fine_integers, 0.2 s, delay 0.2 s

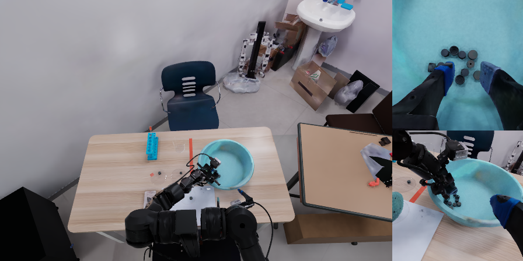R 171 -172 225, 95 27 -18, 30 -95 12, 94. L 344 -132 80, 41 -49 -77, -77 -64 0, 26. Camera -147 -27 1238, 56 -1 -83, -5 -100 -2
17096,-17169,22471,-22902,-4618,-19409,9420,34376,-13191,7991,24520,-11441,8907,2643

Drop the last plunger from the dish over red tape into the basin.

17096,-17169,22471,-22902,-4618,-19409,9420,34010,-12547,9873,24645,-11330,8904,2845
